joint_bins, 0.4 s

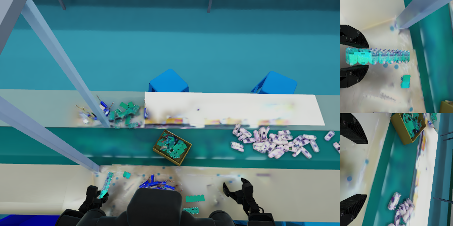R joints 55 -35 -21 -108 -29 4 18, 252 -424 146, 74 19 -65, 25 -97 0, 105. L joints 56 35 12 -116 26 27 -5, 168 370 66, 49 -11 -86, -23 -97 0, 38. Camera 58 -38 1457, 44 0 -90, 1 -100 1

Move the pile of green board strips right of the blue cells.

128 128 128 128 128 128 128 255 130 141 109 88 117 154 138 61
